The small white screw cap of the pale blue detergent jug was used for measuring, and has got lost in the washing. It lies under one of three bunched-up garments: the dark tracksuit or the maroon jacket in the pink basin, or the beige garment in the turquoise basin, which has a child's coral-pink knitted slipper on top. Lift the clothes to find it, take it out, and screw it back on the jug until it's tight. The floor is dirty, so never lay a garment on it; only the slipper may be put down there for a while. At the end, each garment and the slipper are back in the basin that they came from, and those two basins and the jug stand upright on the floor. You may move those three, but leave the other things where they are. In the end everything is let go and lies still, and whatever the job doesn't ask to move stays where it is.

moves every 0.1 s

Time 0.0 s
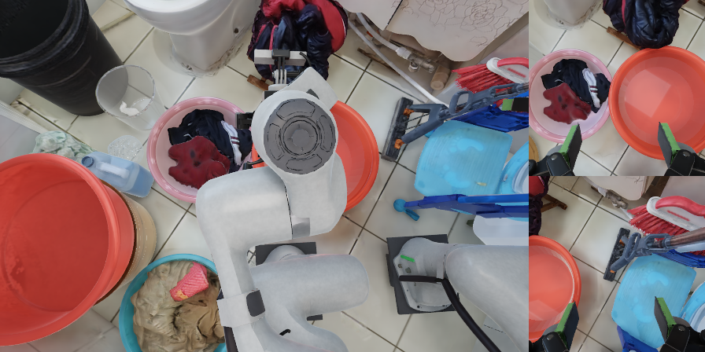C577 R641634319497587548600503502088e632590168 L504636311497588547600502502088e526590163

R485503500500499501460 L489500491500497500500
R471507500499498501460 L477500482499494500500
R456509500499497502460 L466500473499491499500
R459507500499498502476 L470499474499493500500
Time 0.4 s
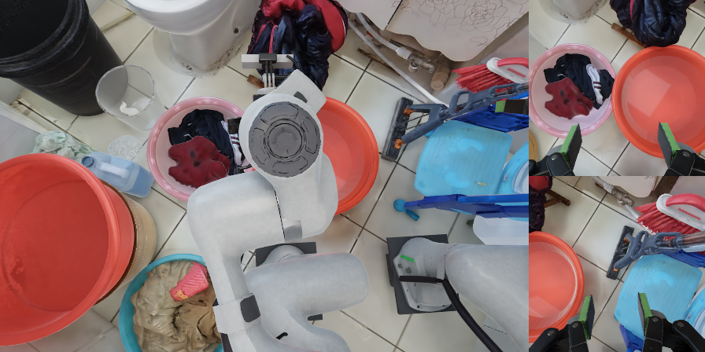C577 R635636319496588547600502504050e633590169 L499636308496589545600500508088e528591162

R456507500499498503492 L469497470500493501500
R455507501499498503500 L469496468500493501500
R450508501499498504500 L465497464499492502500
R459507502500499504500 L472498469500494502500
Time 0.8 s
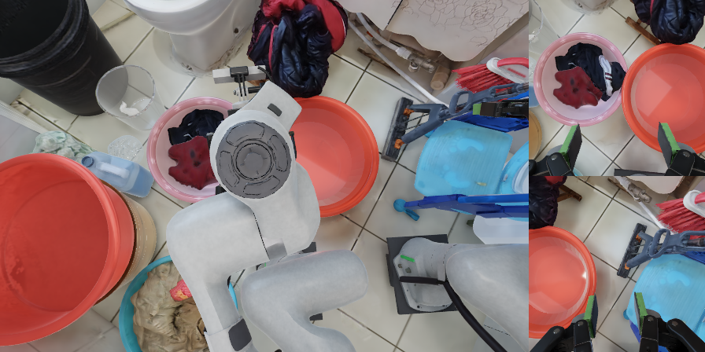C577 R623638318494589546600503508046e635589169 L489636302493590544599499517088e532594161

R458508502499499504500 L471498469500494502500
R456509502499498504500 L470499468499494502500
R450510502499498504500 L466500465499493501500
R458508502499499503500 L473499470499495501500
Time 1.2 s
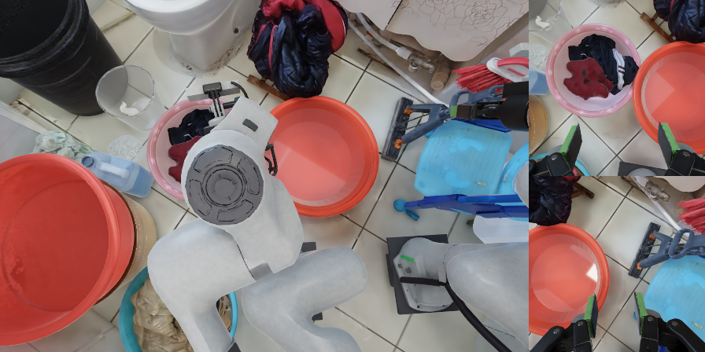C577 R612641318491589545599505511046e637588171 L480636294490590542597499525088e537597159

R457509501498499503500 L472498470499495501500
R455509501498498504500 L471497468499494502500
R450510502498498504500 L466496465499493502500
R458507502498499504500 L473495471499495502500
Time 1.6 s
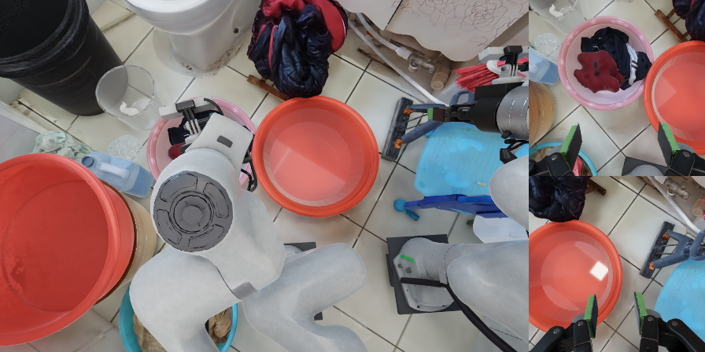C577 R600644318489589544599506514046e638585174 L471637287488590541595498532088e541598160

R457508502498499504500 L472494470499494501500
R454507502498498504500 L470494469498494501500
R449507502498498504500 L466494465498493501500
R457504502498499503500 L472494471498495501500
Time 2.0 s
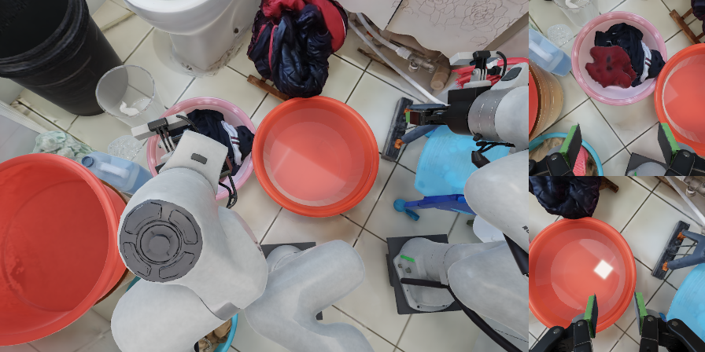C577 R589647318486589543598507516046e639581178 L462637280485591540592498540088e545599161

R455504503497499504500 L471495471498494501500
R452504504497498504500 L469495470497494501500
R446505504497498504500 L464496467496493501500
R455504503497499504500 L470496472496494501500
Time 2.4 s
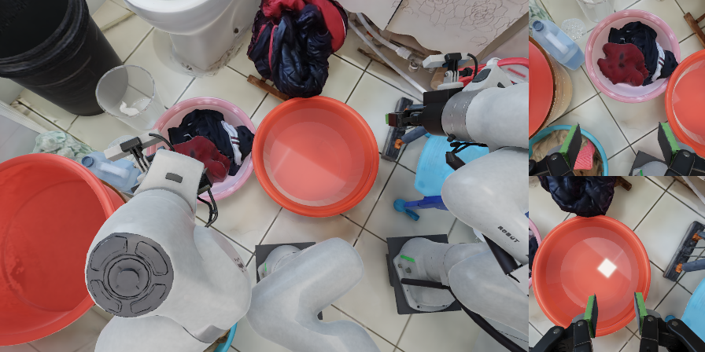C577 R580649318484590542598509519046e638578183 L455636274482590539589498546088e547599161

R453505503497499504500 L467496472496494500500
R451506503497498504500 L465497471495493500500e497485511
R446506502497498504500 L460497468495493500500
R454505502497498504500 L467497474496494500500
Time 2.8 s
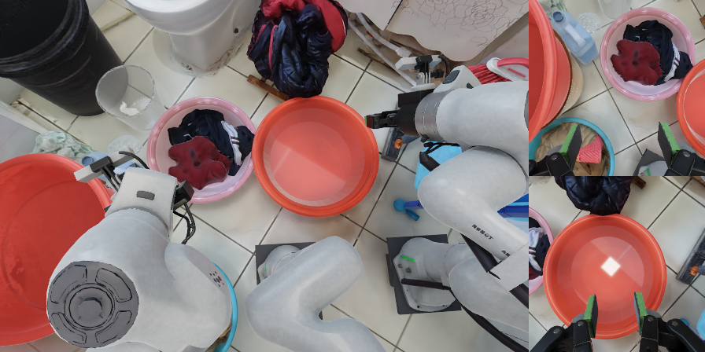C577 R566652318482590540597510522046e636573190 L445636265479591536584498553088e548597164

R453505502496499504500 L467497473496494499500
R451506502496499504500 L465497472495493500500
R446507502496498504500 L460497468495492500500
R454505502497499504500 L466497474495494500500
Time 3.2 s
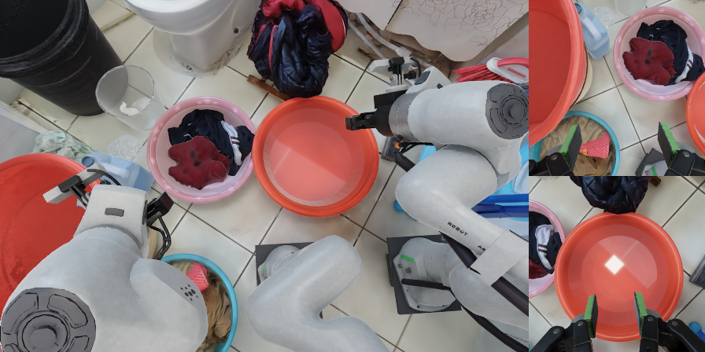C577 R557654318480590538596511524046e633570196 L438636259478592534581497559088e547594165

R452507502496499504500 L476497482496497500500
R451508502496499504500 L485497490496499501500
R446509501496498504500 L491497495497500502500
R455507502497499504500 L493497496497501502500
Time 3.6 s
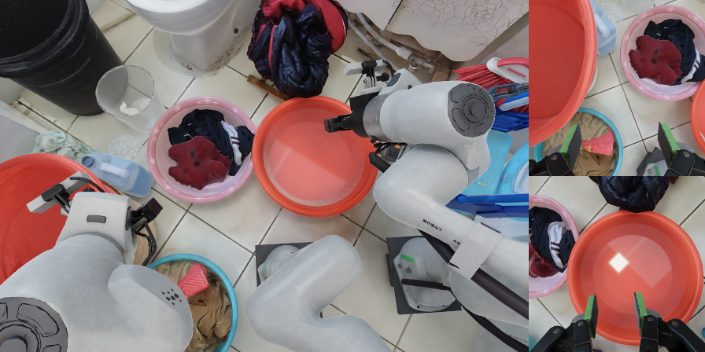C577 R545657318478591536595513527046e629567204 L434636256478592532578497562088e546591168

R455509502497499503500 L494496496498501502500
R454510503497499503500 L494496496498501502500
R450511504497499502500 L495496496
R460508506 L496498497
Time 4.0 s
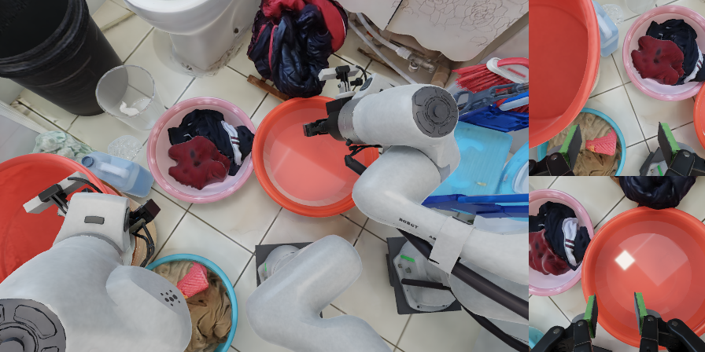C577 R531661316474591532594516529046e624565213 L432636255477592531579499562088e546591168

R459510508498500501500 L498499498
R458511509498499501500
R453513508
R461510507
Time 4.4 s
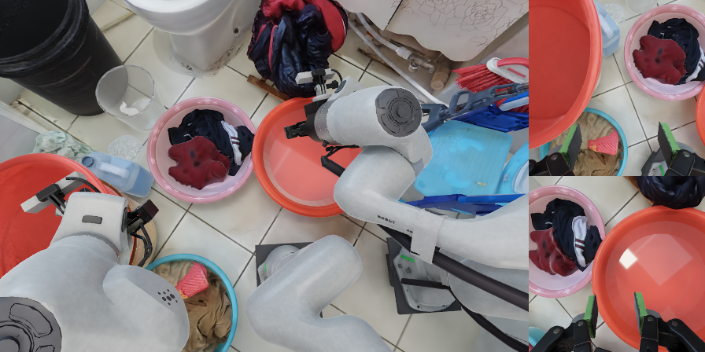C577 R520665316474591531594516531046e619564223 L432635255477592530579500561088e546590168

R458512507498499501500
R457512507
R452514507498499501500
R459511506
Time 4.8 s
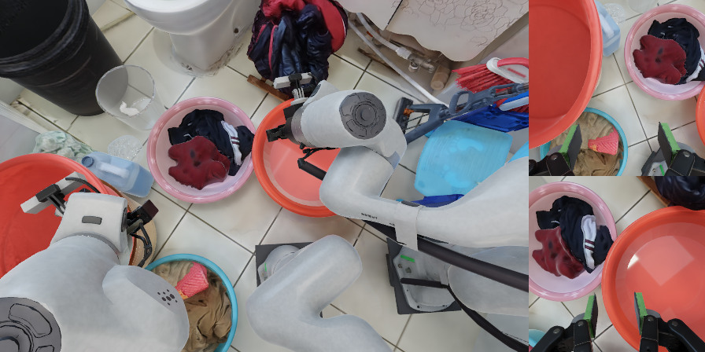C577 R510669316474592530593516533046e615565234 L432635255477592530579500561088e546590168

R457513506497499502500
R456514507
R452517506498499501500
R459513504
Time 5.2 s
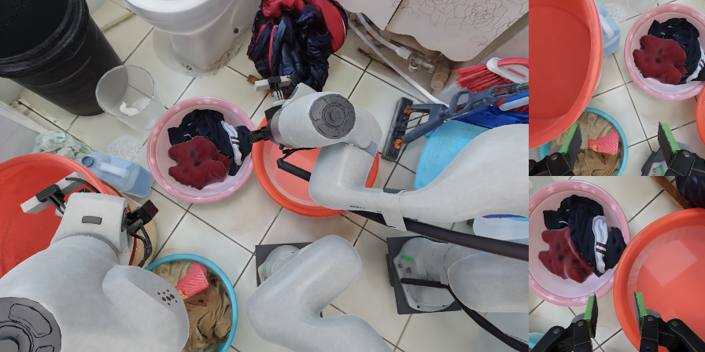C577 R501673317473592529593516534046e611567245 L432635255477592530579500561088e546590168

R457516502497499501500
R456517503497499500500
R453519503
R461515503
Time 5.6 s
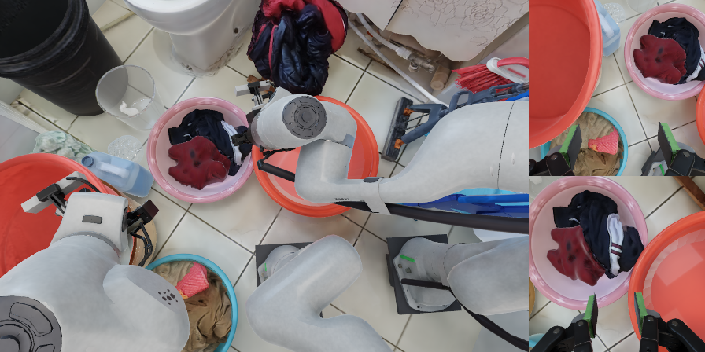C577 R490679316472592526592518536046e606572256 L432635255477593530579500561088e546590168

R459517503498500499500
R458518505
R454520505499500498500
R461516505
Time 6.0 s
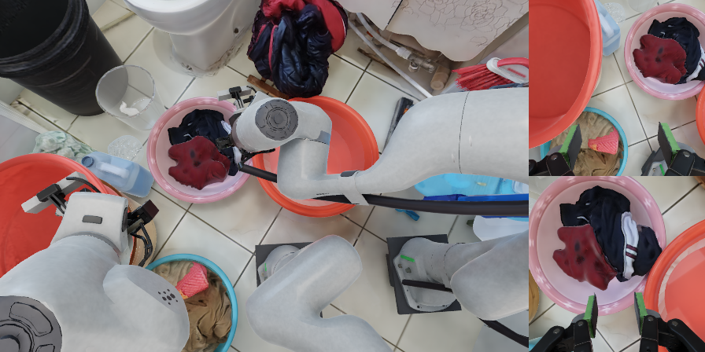C577 R478685315472593524591518537046e599579265 L432636255477593530579500561088e546590168

R459518504499500498500
R458518505
R454520506499500498500
R461516506
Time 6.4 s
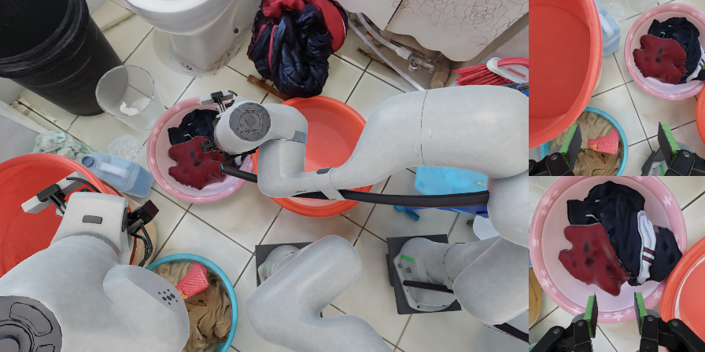C577 R468691315473594522591517539046e591586269 L432636255477593530579500561088e546590168

R459517506
R457518506500500499500
R455519506
R460516505
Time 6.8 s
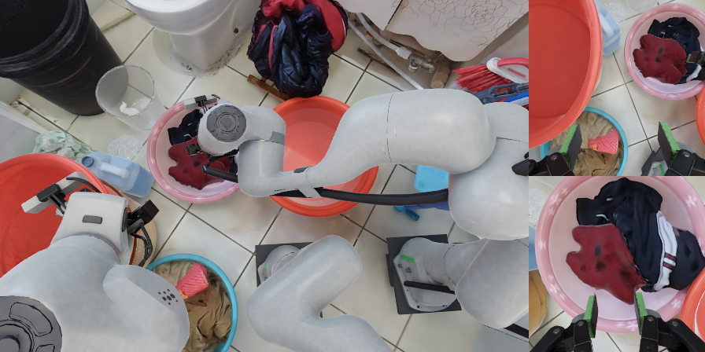C577 R458696315474594520590517540046e583594272 L432636255477593530579500561088e546590168

R463515505500500499500
R468513506
R471510507
R474508507
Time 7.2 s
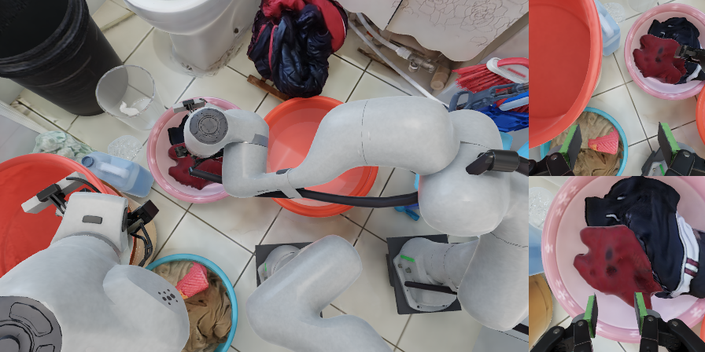C577 R450701314474595519590517539046e577602274 L432635255477593530579500561088e546590168

R478506507501499499500
R481505506
R483504506
R485503506
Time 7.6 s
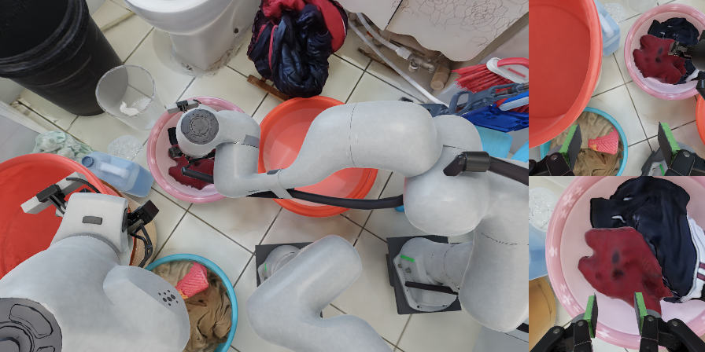C577 R446703315474595518591517539046e573607274 L432635255477593530579500561088e546590168

R485503505
R486503505501498498500
R488502504501498498500
R490501504
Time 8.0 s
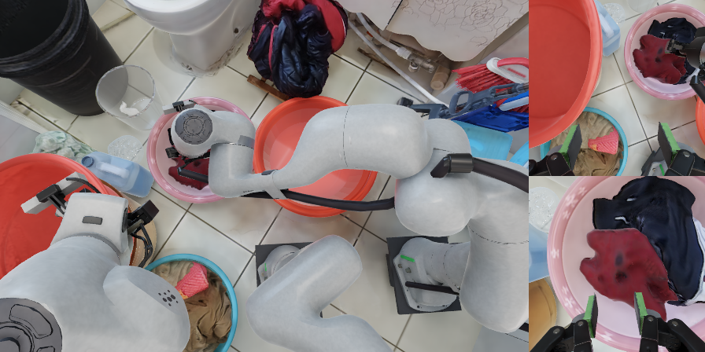C577 R444704315475595518590517539046e571610273 L432635255477593530579500561088e546590168

R492499504
R494499504
R496498504
R496498503
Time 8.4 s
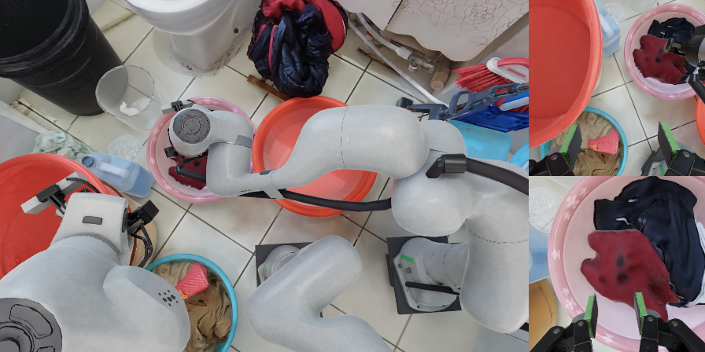C577 R443704315475595518590516539046e570611273 L432635255477593530579500561088e546590168

R496498503
R497499501
R498500501
hold
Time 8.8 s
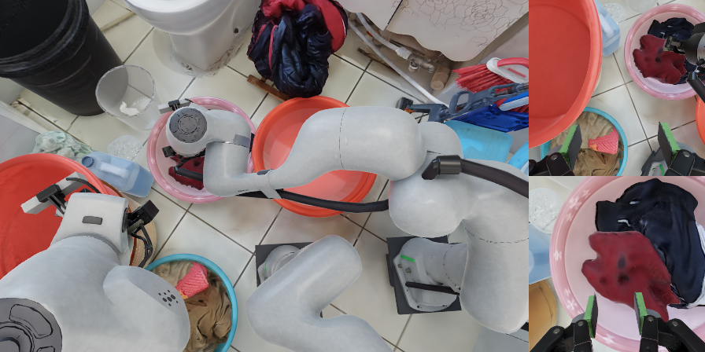C577 R442704316475595519590516540046e570612273 L432635255477593530579500561088e546590168

hold
hold
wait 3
R498514503501500501500
R496528506502500502500
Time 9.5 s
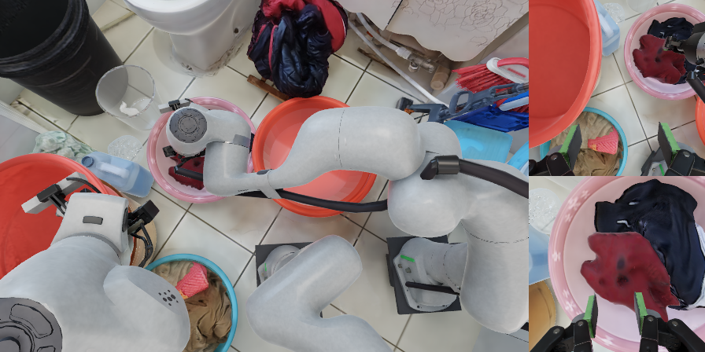C577 R442705316475595519590515541046e569613273 L432635255477593530579500561088e546590168

R493542509502500503500
R490549510502500503500
R490538507501500503500
R489532507501501504500
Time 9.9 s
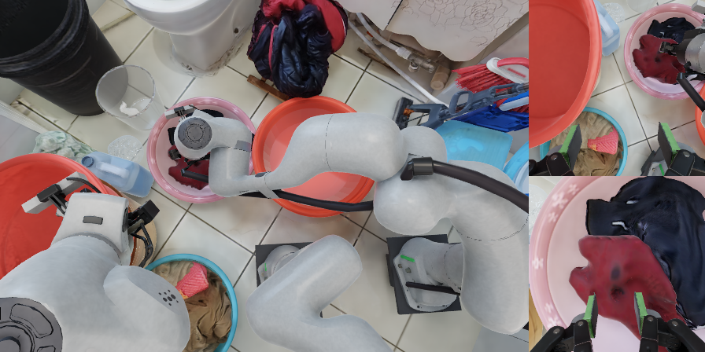C577 R441718319475595521589515542046e567620274 L432635255477593530579500561088e546590168

R488525507501501504500
R489522507501501504500
R491515505501501503500
R492514504
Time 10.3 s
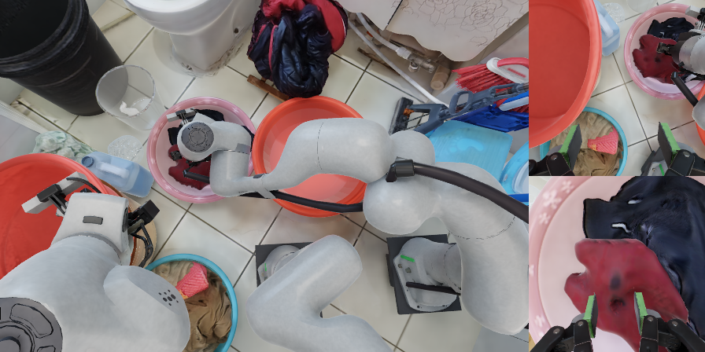C577 R440725320474594521589515542046e565625274 L432635255477593530579500561088e546590168

R492512503
R493511503
R493509503
R493509503
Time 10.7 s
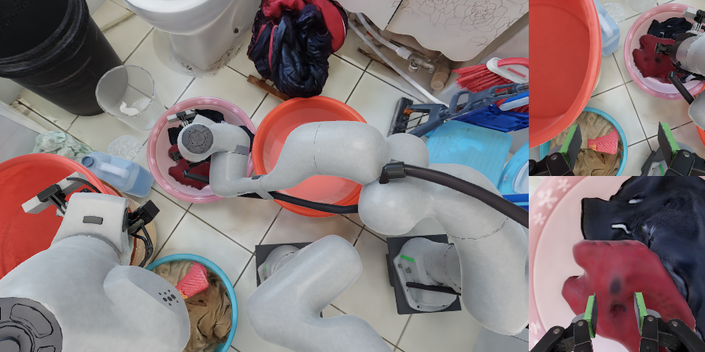C577 R439727321473594522589516542046e564628274 L432635255477593530579500561088e546590168

R494509502
R495512502
R495514502
R496514501
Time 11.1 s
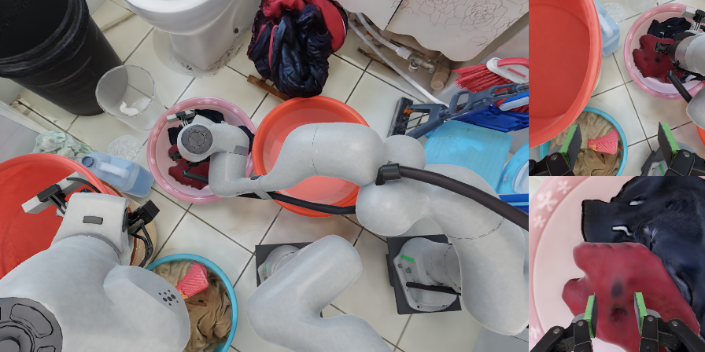C577 R438728321473594522589516542046e563630274 L432635255477593530579500561088e546590168

R496512501
R497511500
R498511500
R499510499
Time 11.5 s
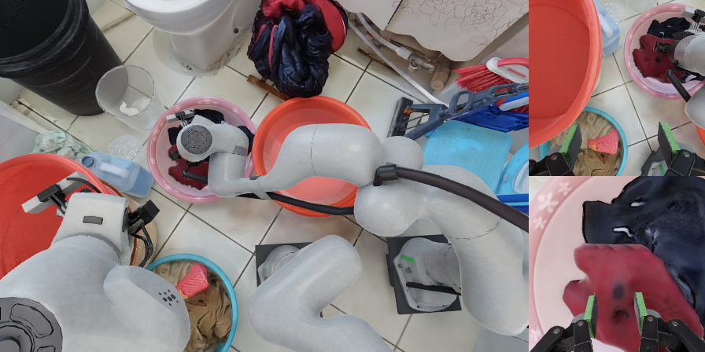C577 R438729322473594523589516542046e563631273 L432635255477593530579500561088e546590168

R499510499
R500510499
R501510499
R501509499
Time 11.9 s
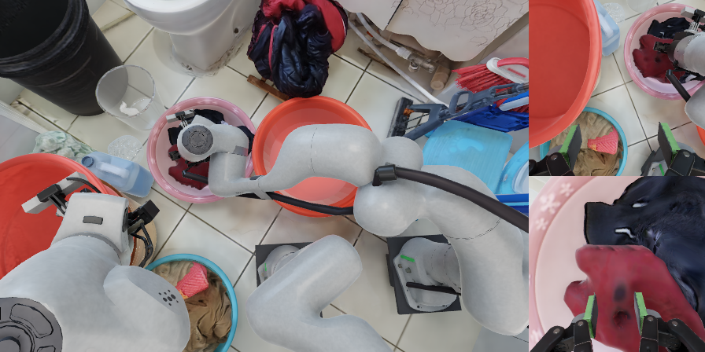C577 R437729322472593523589517542046e563632274 L432635255477593530579500561088e546590168

R502509499
R502509499
R502509499
R502509499
R502509499
R502509499
R502509499499500500460
